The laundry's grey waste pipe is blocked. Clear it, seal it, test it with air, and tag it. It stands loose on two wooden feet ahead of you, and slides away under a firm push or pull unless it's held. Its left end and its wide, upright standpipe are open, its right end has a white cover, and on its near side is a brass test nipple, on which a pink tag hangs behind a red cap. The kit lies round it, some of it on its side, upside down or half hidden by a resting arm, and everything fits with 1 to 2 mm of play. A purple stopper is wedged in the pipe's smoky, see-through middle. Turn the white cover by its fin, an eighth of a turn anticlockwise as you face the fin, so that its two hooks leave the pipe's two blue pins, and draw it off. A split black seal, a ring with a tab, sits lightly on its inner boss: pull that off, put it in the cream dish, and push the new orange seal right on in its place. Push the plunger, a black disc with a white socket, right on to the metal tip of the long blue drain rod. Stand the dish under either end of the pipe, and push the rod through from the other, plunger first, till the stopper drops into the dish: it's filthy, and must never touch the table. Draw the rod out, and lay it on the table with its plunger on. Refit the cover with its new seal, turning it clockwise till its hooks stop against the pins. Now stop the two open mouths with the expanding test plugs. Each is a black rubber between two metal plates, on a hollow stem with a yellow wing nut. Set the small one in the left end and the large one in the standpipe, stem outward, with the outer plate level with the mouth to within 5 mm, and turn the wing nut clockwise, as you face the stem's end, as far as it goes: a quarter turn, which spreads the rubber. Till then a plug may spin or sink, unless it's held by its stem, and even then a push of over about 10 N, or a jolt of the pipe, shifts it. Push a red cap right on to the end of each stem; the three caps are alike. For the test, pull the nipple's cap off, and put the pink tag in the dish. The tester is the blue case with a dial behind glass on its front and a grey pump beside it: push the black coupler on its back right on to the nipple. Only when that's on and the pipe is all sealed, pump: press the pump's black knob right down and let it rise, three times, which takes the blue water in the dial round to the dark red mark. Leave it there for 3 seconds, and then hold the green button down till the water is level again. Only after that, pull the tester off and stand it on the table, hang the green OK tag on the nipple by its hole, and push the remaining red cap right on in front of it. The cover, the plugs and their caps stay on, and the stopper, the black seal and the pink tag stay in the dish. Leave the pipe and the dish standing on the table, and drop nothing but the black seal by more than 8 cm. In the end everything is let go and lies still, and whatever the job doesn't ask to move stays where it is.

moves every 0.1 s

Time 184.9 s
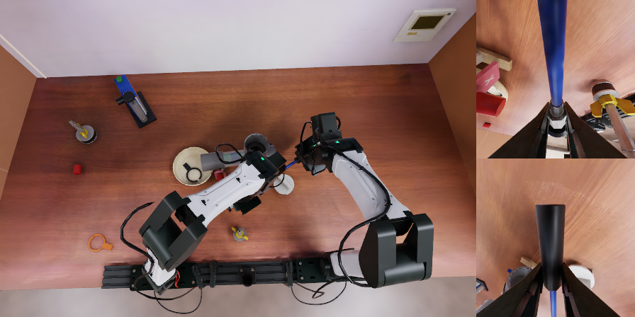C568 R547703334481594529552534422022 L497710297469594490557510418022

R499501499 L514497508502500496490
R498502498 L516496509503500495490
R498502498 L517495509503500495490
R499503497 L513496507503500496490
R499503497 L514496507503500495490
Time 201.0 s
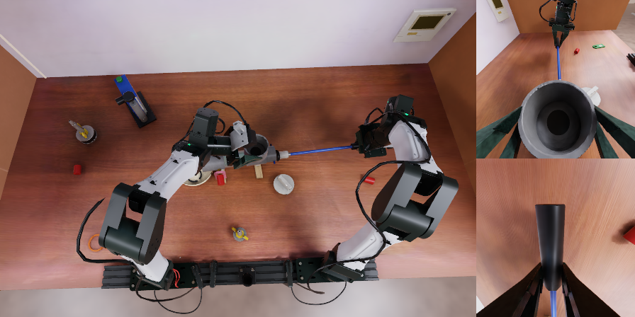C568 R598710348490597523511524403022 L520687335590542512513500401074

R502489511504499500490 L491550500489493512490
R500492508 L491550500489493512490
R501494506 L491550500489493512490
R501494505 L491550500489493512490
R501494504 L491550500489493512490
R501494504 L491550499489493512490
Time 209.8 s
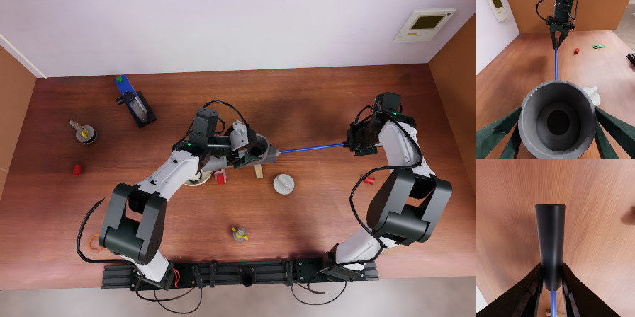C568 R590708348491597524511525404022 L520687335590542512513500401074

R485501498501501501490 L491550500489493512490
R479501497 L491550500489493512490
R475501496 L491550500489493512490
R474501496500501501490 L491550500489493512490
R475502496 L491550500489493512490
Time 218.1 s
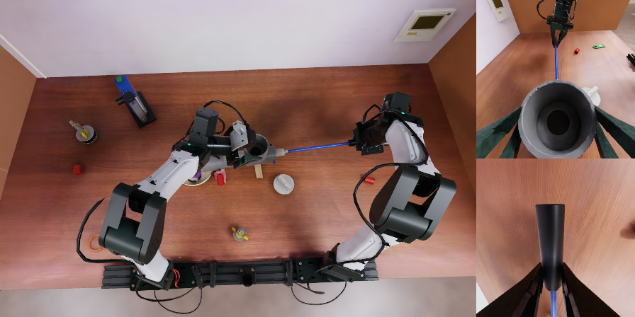C568 R596708350491596526512527404022 L520687335590542512513500401074

R516501499 L491550499489493512490
R514501498499499501490 L491550499489493512490
R513501498 L491550499489493512490
R512502497 L491550499489493512490
R510503497 L491550499489493512490
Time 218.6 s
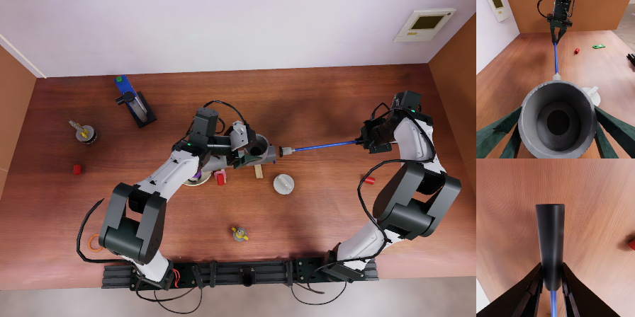C568 R602707351491596526512527405022 L520687335590542512513500401074

R509503497499501501490 L491550499489493512490
R508503496 L491550499489493512490
R506502496 L491550499489493512490
R504502496 L491550499489493512490
R501502497 L491550499489493512490
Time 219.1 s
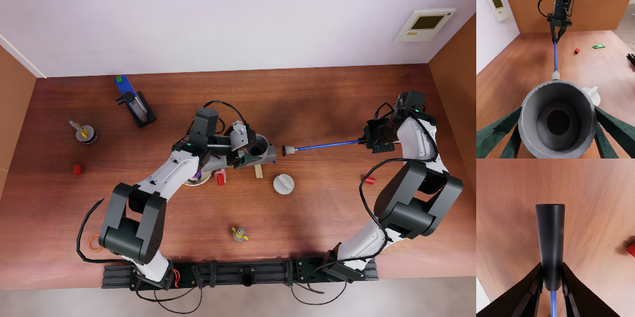C568 R604707351491596526511527405022 L520687335590542512513500401074

R499502497499500500490 L491550499489493512490
R499502497 L491550499489493512490
R500502497 L491550499489493512490
R501502496 L491550500489493512490
R501502496 L491550499489493512490
R501502496 L491550499489493512490
R501502496 L491550499489493512490
R501502496 L491550499489493512490
R501502496 L491550499489493512490
R501502497 L491550500489493512490
R500502497 L491550499489493512490
R500502497 L491550500489493512490
R500502497 L491550499489493512490
R500502497 L491550499489493512490
R499502497 L491550499489493512490
R499502497 L491550499489493512490
R499502497 L491550499489493512490
R500502497 L491550499489493512490
R500502497 L491550499489493512490
R499502497 L491550500489493512490
R499502498 L491550499489493512490
R499502498 L491550499489493512490
R499502497 L491550499489493512490
R500502497 L491550499489493512490
R500502497 L491550499489493512490
R499502498 L491550499489493512490
R498500497 L491550499489493512490
R498498497 L491550500489493512490
R496492497 L491550499489493512490
R495487498 L491550499489493512490
R494482500 L491550499489493512490
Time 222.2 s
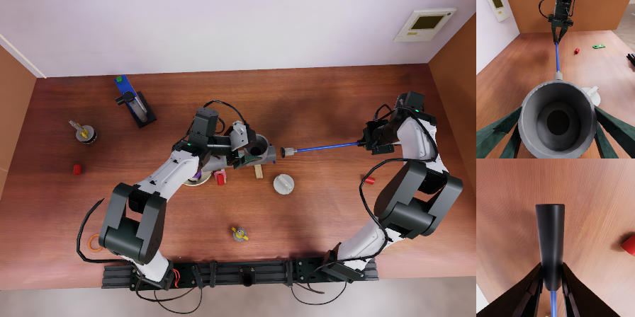C568 R603708349489597523511524404022 L520687335590542512513500401074

R493478503504501498490 L491550499489493512490
R490477506505501498490 L491550499489493512490
R487477505506500498490 L491550499489493512490
R485480503505500499490 L491550499489493512490
R484484501504500500490 L491550499489493512490
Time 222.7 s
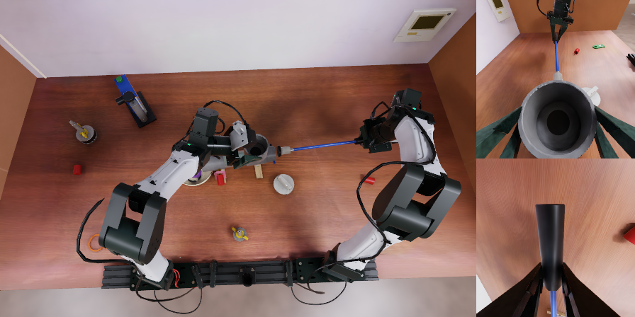C568 R599704350489596525512526404022 L520687335590542512513500401074

R484489500503499502490 L491550499489493512490
R484492499502499503490 L491550500489493512490
R487492499502500502490 L491550499489493512490
R486492498502499503490 L491550499489493512490
R483492498502499504490 L491550499489493512490
R482492499502498504490 L491550499489493512490
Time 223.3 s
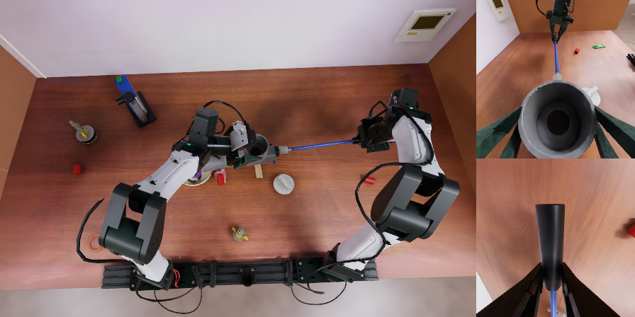C568 R597704350489596525512526404022 L520687335590542512513500401074

R480492499503498505490 L491550500489493512490
R478492499503498505490 L491550499489493512490
R479492498503498505490 L491550500489493512490
R479491499503497505490 L491550499489493512490
R479491500503497505490 L491550499489493512490
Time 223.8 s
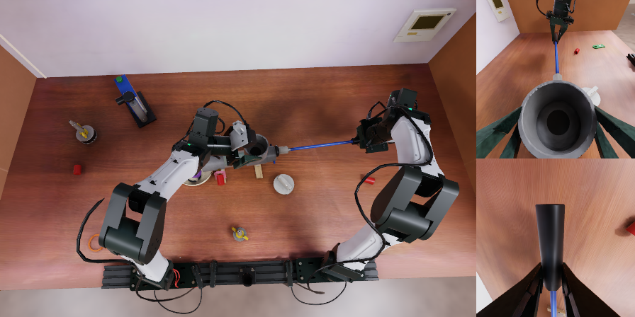C568 R597704350489596525511526404022 L520687335590542512513499401074

R479492500503497505490 L491550499489493512490
R479492500503497505490 L491550499489493512490
R479492500502497505490 L491550499489493512490
R479492500502497505490 L491550499489493512490
R479492500503497505490 L491550499489493512490
R480491501503497505490 L491550499489493512490
R479492500502497505490 L491550499489493512490
R479492500503497505490 L491550500489493512490
R480491501503497505490 L491550499489493512490
R479492500502497505490 L491550499489493512490
R479492500503497505490 L491550499489493512490
R480491501503497505490 L491550499489493512490
R479492500503497505490 L491550499489493512490
R479492500503497505490 L491550500489493512490
R479492500502497505490 L491550499489493512490
R479492500502497505490 L491550499489493512490
R479492501503497505490 L491550499489493512490
R480492501503497505490 L491550499489493512490
R479492500502497505490 L491550499489493512490
R479492500503497505490 L491550499489493512490
R480491501503497505490 L491550499489493512490
R479492500502497505490 L491550499489493512490
R479492500503497505490 L491550499489493512490
R480492501503497505490 L491550499489493512490
R479492500502497505490 L491550499489493512490
R479492500502497505490 L491550499489493512490
R487491502503497503490 L492539505492494510490
R494491505503498500490 L492527509495494507490
R503491505502498499490 L494515509497496504490
R512492504501499497490 L497503507499498501490
R521493505501503497490 L499498506500499500518
R526497502499506497490 L500493507502499500518
R529512494493515499490 L497493504502500500512
R529524487489523500490 L495494501502501500500
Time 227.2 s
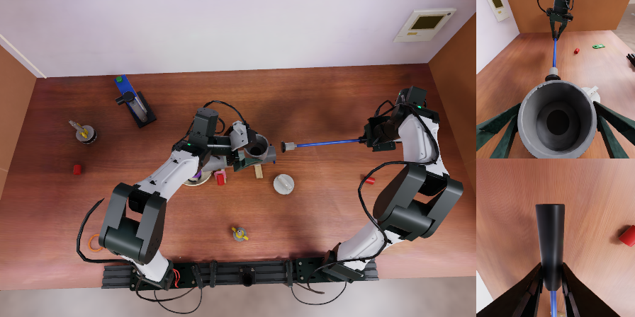C568 R603704349492597523505523403022 L520687335590542511513499401091

R524535483485527502490 L488491498
R520539480484528503490 L480488497502502499500
R516534484486524502490 L476485497
R514526488489520501490 L476485498503501499500
R511516492493514500490 L481486499502500500500
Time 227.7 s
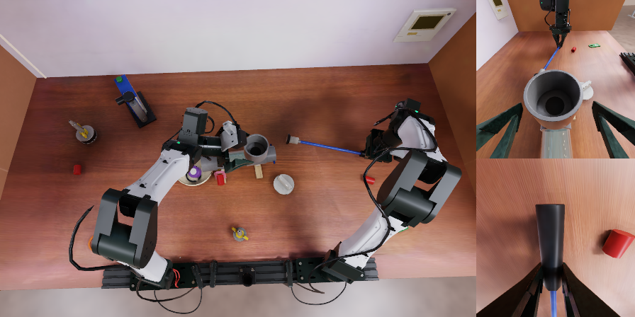C568 R609719342491599505477503403022 L512685333590543510512497401091

R510510496495510499490 L484488500
R508505498497506499490 L489489502
R506502500498504499490 L493489504503499499500
R505501500499503499490 L496490504503499499500
R505500500 L497490503
